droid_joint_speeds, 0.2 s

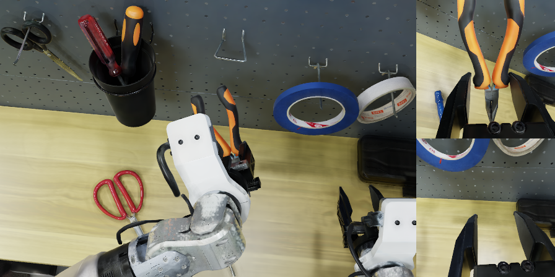R joints -7 -26 -4 -16 24 26 6, 311 -192 189, 91 16 -38, 17 -99 -1, 40. L joints -51 13 -41 -11 -77 11 82, 336 -2 248, 78 -4 -62, 24 -90 37, 41. Camera 119 2 826, 37 4 -93, 12 -99 0

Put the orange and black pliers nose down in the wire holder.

[0.00, 0.00, 0.00, 0.00, 0.00, 0.00, 0.00, 0.52, -0.49, 0.24, -0.25, 0.09, 0.65, 0.14, -0.21, 0.72]
